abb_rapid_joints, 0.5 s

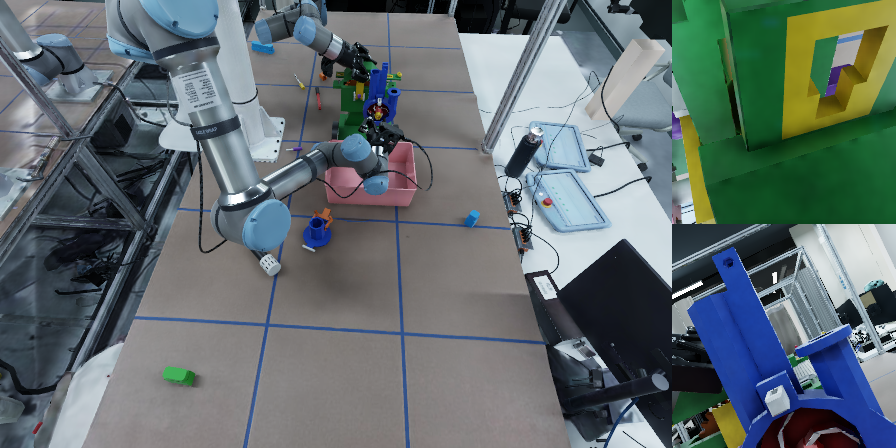R joints 43 -67 91 -152 244 237, 512 -120 221, 3 100 1, 90 -2 -44, 46. L joints -18 -138 -110 -63 -47 110, 495 67 287, 79 21 -57, -1 94 33, 64. Camera 420 -1132 1012, -3 57 -82, 100 5 0
T_ROB_R: MoveAbsJ [42.7,-66.9,90.8,-151.6,243.6,237.4], vmax, fine, tool0;
T_ROB_R: g_MoveTo 45.7;
T_ROB_L: MoveAbsJ [-18.0,-138.0,-110.1,-62.6,-47.4,110.3], vmax, fine, tool0;
T_ROB_L: g_MoveTo 64.1;

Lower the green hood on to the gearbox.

T_ROB_R: g_MoveTo 44.8;
T_ROB_L: MoveAbsJ [-17.8,-137.6,-109.5,-63.3,-47.3,110.0], vmax, fine, tool0;
T_ROB_L: g_MoveTo 24.8;
